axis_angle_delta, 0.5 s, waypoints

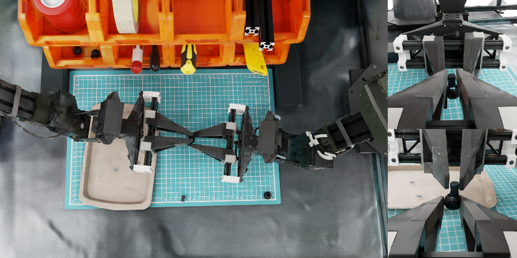R -62 -32 71, 14 99 -3, 99 -14 0, 13. L -59 -17 96, -13 -99 0, -99 13 1, 6. Camera -176 -5 800, 18 -4 -98, -3 -100 3

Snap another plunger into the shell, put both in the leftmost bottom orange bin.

right position: 0.0 0.0 0.0; rotation: 0.87 -0.32 -0.38 0.1; gripper: 0.0
left position: 0.0 0.3 -0.3; rotation: 0.97 -0.11 -0.21 0.7; gripper: 0.0
